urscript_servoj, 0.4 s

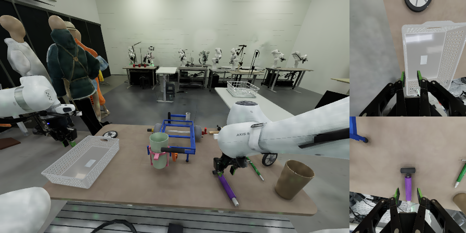R joints 6 -30 24 -160 15 130 4, 310 -245 70, 0 0 -100, 24 -97 0, 54. L joints 30 -17 -8 -142 -10 120 32, 391 544 118, -4 -11 -99, -5 -99 11, 39. Camera -102 -27 571, 88 4 -47, 6 -100 1
servoj([0.0977, -0.5221, 0.4247, -2.7843, 0.2633, 2.2743, 0.0695]) # right
rq_move(89) # right
servoj([0.5285, -0.2999, -0.1393, -2.4788, -0.1702, 2.0896, 0.5563]) # left
rq_move(135) # left

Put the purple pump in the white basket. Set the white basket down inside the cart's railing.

servoj([0.0968, -0.5221, 0.4250, -2.7840, 0.2627, 2.2731, 0.0692]) # right
rq_move(90) # right
servoj([0.5392, -0.3044, -0.1034, -2.5014, -0.1754, 2.1198, 0.6341]) # left
rq_move(134) # left
